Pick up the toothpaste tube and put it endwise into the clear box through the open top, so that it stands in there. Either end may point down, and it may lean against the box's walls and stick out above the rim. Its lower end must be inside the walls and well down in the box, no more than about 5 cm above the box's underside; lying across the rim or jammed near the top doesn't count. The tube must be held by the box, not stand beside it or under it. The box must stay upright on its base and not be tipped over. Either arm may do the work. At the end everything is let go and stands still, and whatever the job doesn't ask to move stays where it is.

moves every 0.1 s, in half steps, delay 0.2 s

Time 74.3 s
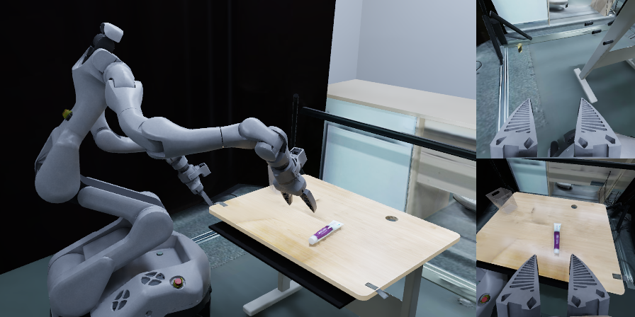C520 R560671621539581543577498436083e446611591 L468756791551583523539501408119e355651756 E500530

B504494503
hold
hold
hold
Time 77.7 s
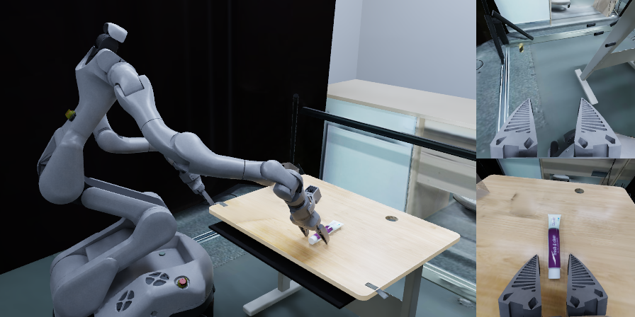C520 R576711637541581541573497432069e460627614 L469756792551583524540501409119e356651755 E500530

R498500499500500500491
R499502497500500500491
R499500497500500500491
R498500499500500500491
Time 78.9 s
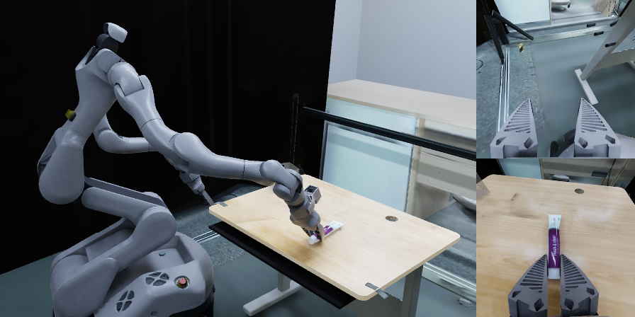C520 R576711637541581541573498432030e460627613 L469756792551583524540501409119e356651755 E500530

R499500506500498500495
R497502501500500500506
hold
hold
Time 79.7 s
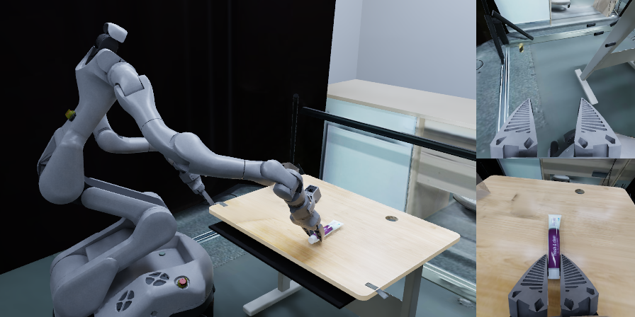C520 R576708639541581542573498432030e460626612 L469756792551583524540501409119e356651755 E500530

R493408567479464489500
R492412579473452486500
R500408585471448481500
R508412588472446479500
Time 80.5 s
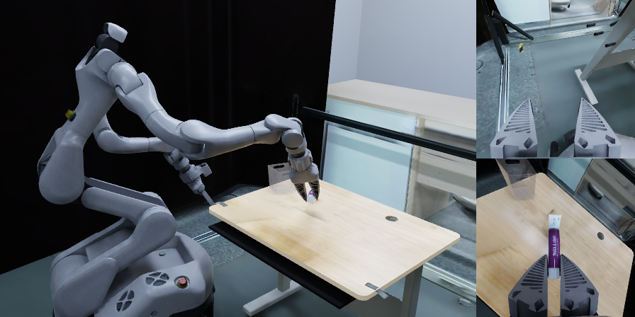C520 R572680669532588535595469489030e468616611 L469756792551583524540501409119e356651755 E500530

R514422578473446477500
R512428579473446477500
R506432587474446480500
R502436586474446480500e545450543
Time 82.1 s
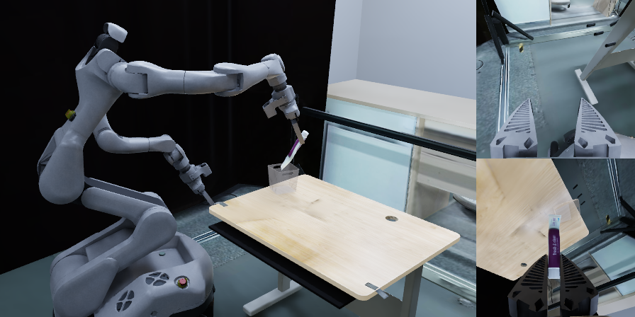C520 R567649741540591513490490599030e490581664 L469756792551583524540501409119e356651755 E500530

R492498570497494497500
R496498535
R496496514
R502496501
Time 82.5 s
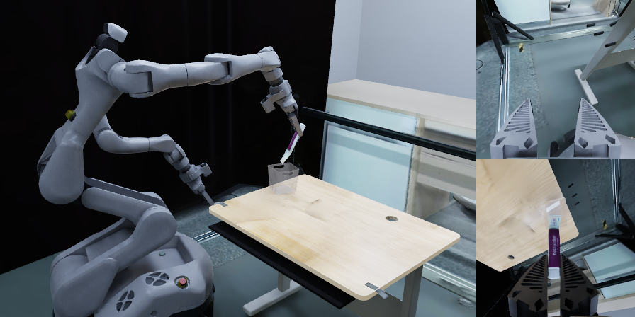C520 R566648755542590514483493598030e484578683 L469756792551583524540501409119e356651755 E500530

R503496497
R503496497
R504496495
R503498497
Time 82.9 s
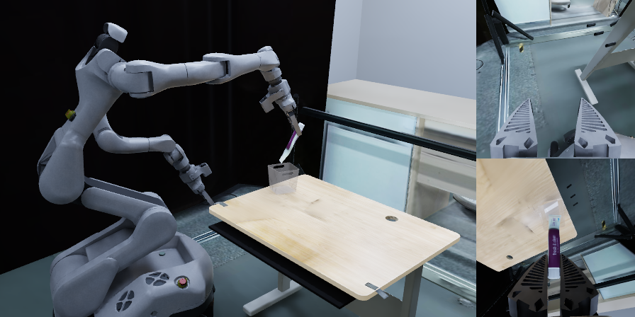C520 R566648756542590514482493598030e483577685 L469756792551583524540501409119e356651755 E500530

hold
hold
hold
hold
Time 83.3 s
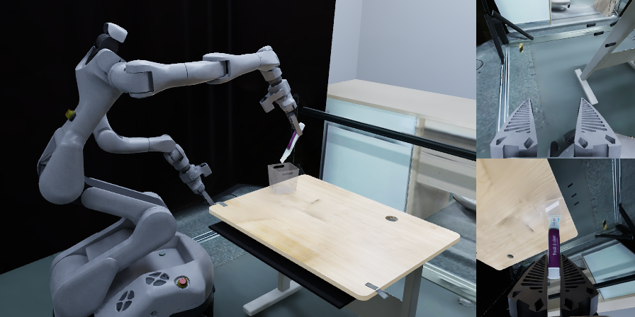C520 R567648755542590514482494598030e483578684 L469756792551583524540501409119e356651755 E500530

R496522498
R493546497
R492574488
R488584486497500501500
R488588488
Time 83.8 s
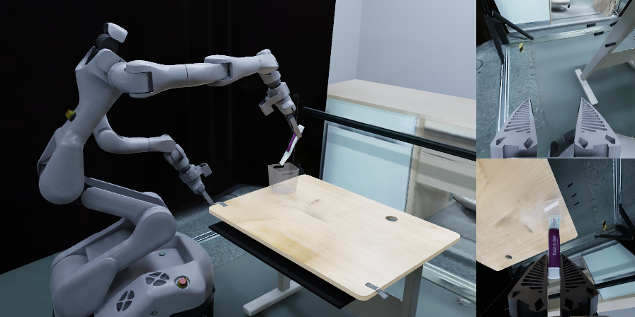C520 R566655755543589514481494598030e484581681 L469756792551583524540501409119e356651755 E500530

R486588492
R487582490
R486576492
R489558491
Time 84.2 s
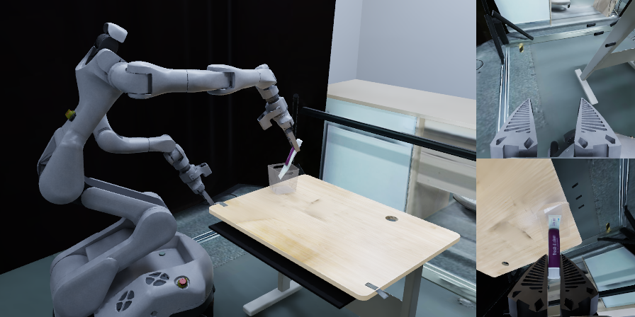C520 R564670754543589513481495598030e485588678 L469756792551583524540501409119e356651755 E500530

R490544493
R493532495
R495528496
R497518497
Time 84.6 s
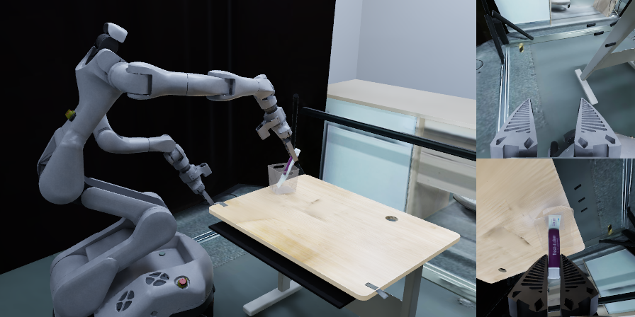C520 R563678753543589513481495598030e484592676 L469756792551583524540501409119e356651755 E500530

R497510497
R496506498
R496506498
R500506496
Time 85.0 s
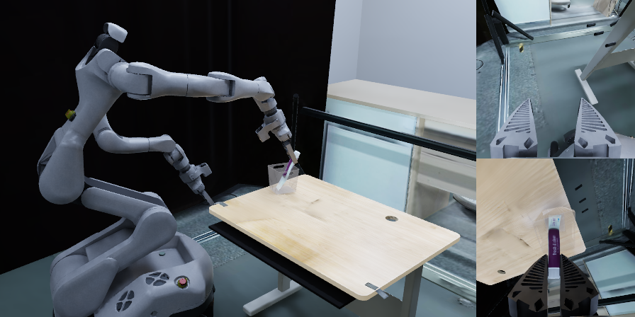C520 R562680753543589514481494598030e484593676 L469756792551583524540501409119e356651755 E500530

R500506496
R499504497
hold
hold
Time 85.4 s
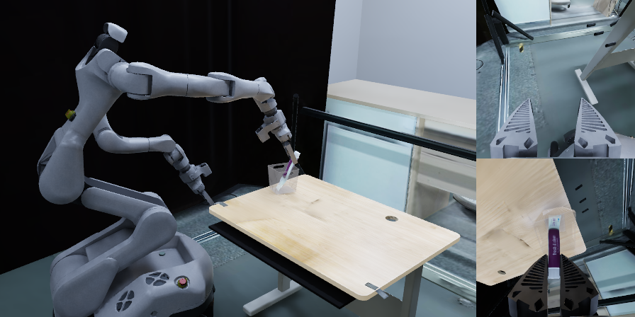C520 R562680753543589513481494598030e484593676 L469756792551583524540501409119e356651755 E500530

R500500500500500500540
R500500500500500500540
R500500500500500500527
R497500501500500500508
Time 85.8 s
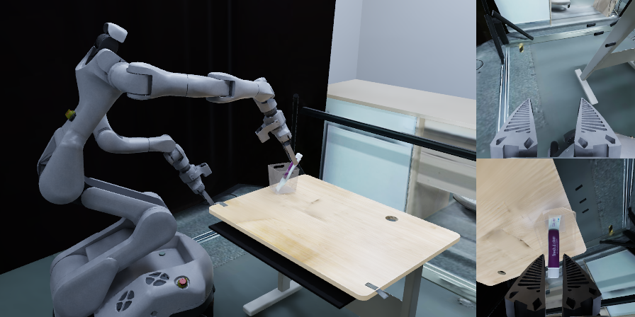C520 R562681753543590513481495598065e484593676 L469756792551583524540501409119e356651755 E500530

hold
hold
hold
hold
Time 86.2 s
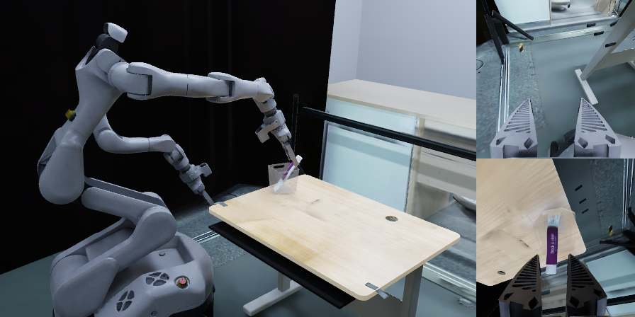C520 R562681753543590513481495598072e485593675 L469756792551583524540501409119e356651755 E500530

R493478497
R485458496
R478426499
R474410500
R477408499
R478414499e520442469
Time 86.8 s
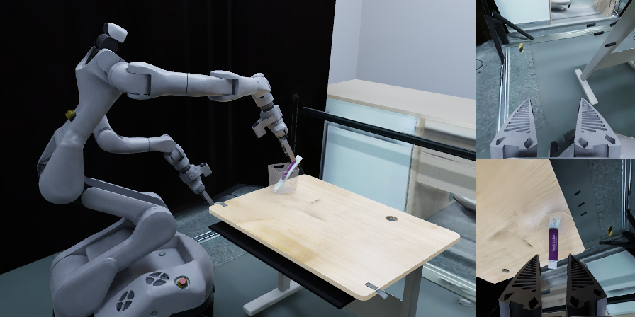C520 R556671751542590512481496598072e488589670 L469756792551583524540501409119e356651755 E500530

R485428500e517440477
R494434499
R498460499
R502482501
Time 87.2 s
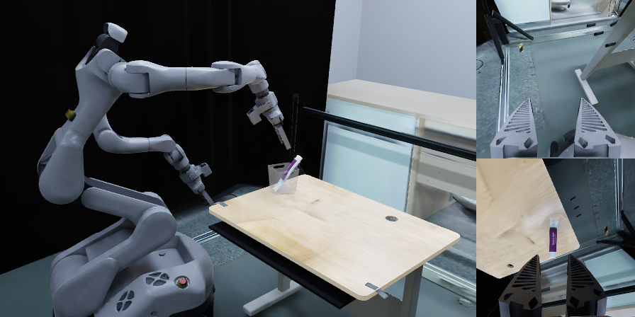C520 R552658751542590513481495598072e491581665 L469756792551583524540501409119e356651755 E500530

R501490503
R500492504
R500492504
R500492504
R498494504
R499496502
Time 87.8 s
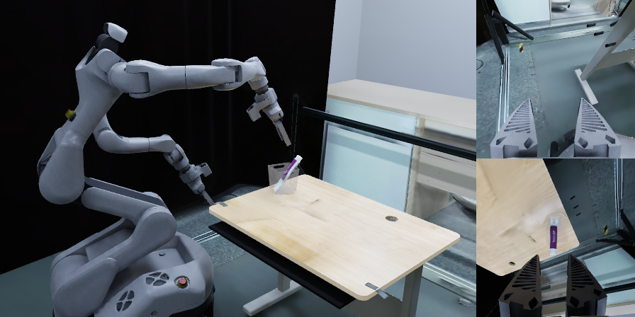C520 R553656751543590513482495598072e491579664 L469756792551583524540501409119e356651755 E500530

R499496502
hold
hold
hold
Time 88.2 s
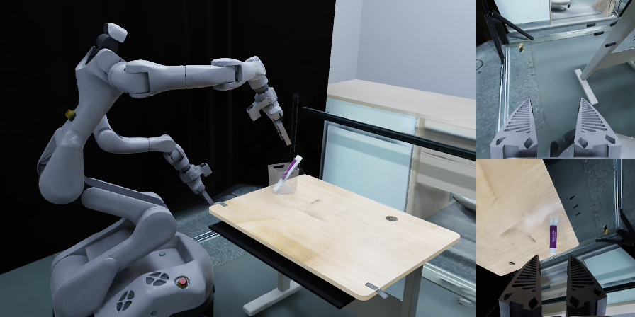C520 R552656751543590513481495598072e491579664 L469756792551583524540501409119e356651755 E500530

hold
hold
hold
hold
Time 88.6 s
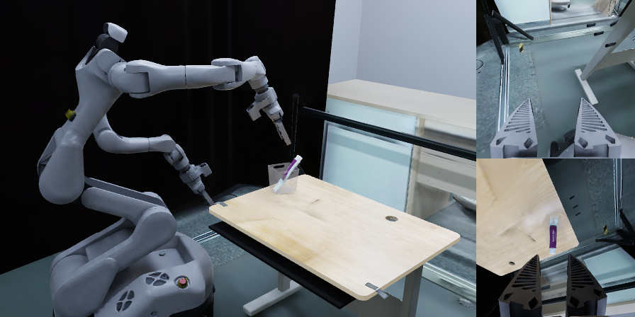C520 R552656751543590513481495598072e491579664 L469756792551583524540501409119e356651755 E500530

hold
hold
hold
hold
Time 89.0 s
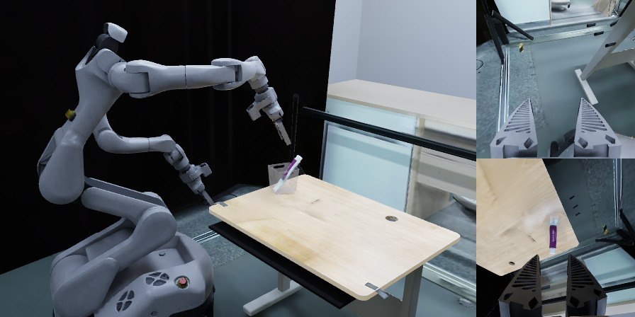C520 R552656751543590513481495598072e491579664 L469756792551583524540501409119e356651755 E500530

done
